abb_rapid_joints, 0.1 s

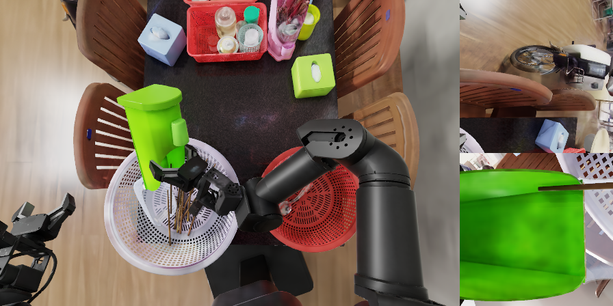R joints -80 -28 130 -121 89 66 44, 424 67 322, 82 57 -11, -36 65 67, 94. L joints 12 37 37 -136 54 75 -2, 422 397 308, 80 -11 -59, -13 -99 1, 107. Camera 288 -104 937, 12 1 -99, -34 -94 -5
T_ROB_R: MoveAbsJ [-79.7,-27.7,129.7,-120.5,89.5,65.7,44.4], vmax, fine, tool0;
T_ROB_R: g_MoveTo 94.2;
T_ROB_L: MoveAbsJ [11.9,37.3,37.4,-136.2,53.7,75.5,-1.5], vmax, fine, tool0;
T_ROB_L: g_MoveTo 106.6;

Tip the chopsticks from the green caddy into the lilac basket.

T_ROB_R: MoveAbsJ [-82.3,-29.2,128.8,-122.6,87.2,64.5,43.4], vmax, fine, tool0;
T_ROB_R: g_MoveTo 81.7;
